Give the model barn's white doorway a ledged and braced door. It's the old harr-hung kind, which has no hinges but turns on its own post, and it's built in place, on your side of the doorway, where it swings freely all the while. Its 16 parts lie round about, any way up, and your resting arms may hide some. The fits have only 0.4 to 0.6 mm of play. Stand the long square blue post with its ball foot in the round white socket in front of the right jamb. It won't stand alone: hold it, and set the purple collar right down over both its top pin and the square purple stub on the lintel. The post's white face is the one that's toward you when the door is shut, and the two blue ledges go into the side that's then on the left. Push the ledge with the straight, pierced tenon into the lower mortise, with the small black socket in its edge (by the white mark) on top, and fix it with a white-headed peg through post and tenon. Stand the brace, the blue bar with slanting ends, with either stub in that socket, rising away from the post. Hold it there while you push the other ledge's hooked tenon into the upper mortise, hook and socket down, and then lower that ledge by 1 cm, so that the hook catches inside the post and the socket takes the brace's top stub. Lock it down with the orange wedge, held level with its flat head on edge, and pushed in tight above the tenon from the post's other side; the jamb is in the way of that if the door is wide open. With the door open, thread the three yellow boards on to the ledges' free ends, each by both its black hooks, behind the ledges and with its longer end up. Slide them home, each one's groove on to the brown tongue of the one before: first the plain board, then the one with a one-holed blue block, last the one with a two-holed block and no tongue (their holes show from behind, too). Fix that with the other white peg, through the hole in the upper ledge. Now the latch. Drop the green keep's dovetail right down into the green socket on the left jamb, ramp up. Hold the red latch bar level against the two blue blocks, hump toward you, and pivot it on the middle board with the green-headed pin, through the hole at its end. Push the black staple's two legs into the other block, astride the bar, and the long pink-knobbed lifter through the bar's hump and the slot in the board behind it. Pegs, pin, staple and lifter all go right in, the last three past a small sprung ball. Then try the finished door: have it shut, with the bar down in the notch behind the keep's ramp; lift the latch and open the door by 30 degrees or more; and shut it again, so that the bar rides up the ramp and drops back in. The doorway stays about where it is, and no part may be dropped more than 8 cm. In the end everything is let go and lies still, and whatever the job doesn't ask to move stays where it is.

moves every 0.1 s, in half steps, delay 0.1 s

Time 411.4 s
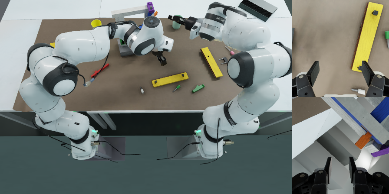C567 R534693470418516555451429449031e595623333 L518722407516598512545504411079e413626332

R526500474523486477500 L549558481492514514500
R525502471523484475500 L550562479492516514500
R529502471525482471500 L554568475492518518500
R525500471521484476500 L546556482494514515500
R527500472521484476500 L552558480494514515500
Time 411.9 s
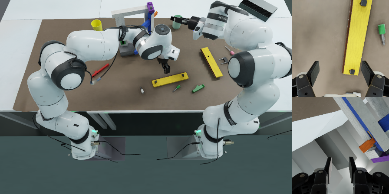C567 R538695470418521553446442439031e595623333 L525733399510599505536501407079e419631340

R527502472523482475500 L552562480493514517500
R529504471525480471500 L554568475492516518500
R525502471521484476500 L547558485496512516500
R532506470524482473500 L537542500498508510500
R537508468529478467500 L522526516501504507500
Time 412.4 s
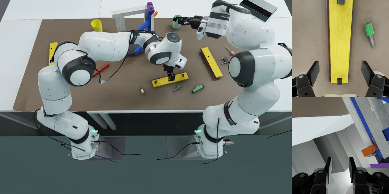C567 R542696470418527551442458430031e596623332 L533743390503600498527497404079e425637346

R549512466534474460500 L509514525503502508500
R553512466535472458500 L504508528506502507500
R556514465535470456500 L505508524506502507500
R556516465535468456500 L506510522506502507500
R557516463535468456500 L508510516502500505500
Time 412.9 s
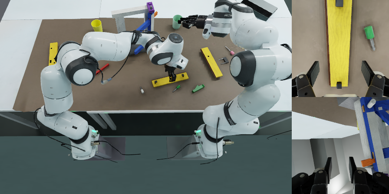C567 R550699469420536548444485418031e597623332 L533743391502600499527499404079e427639348

R557516463535468458500 L509510510
R560516460533466457500 L507508505
R561518458531466457500 L503504503
R563518457530464458500
R563518457528464458500 L498496499
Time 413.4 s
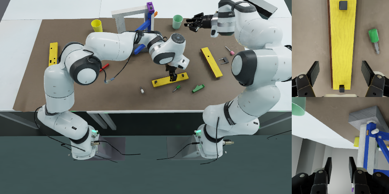C567 R562703467424549544460518410031e599622331 L534745393500600499527499404079e429641349

R566518456528462458500 L496494498
R569518455527462457500 L496496498
R569518453526462459500 L496496498
R570520451526460459500 L496496498
R573520450524460458500 L496496498
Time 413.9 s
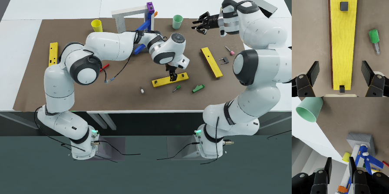C567 R574706465431560540484542410031e600622330 L535745393500600499527499404079e429642349

R575520449522458457500 L494496498
R576518447519458458500 L494496498
R579516446519456458500 L494496498
R579516444517456459500 L494496498
R582518443517456459500 L495496496
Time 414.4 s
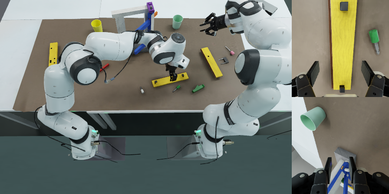C567 R587710462439570537512554417031e601622330 L535745393500600499527499404079e429641349

R583518441514456460500 L495498496
R585518440512454460500 L497500497
R586516438511454459500 L497502497
R587514436510452461500 L497504497
R590512434507452462500 L497504497
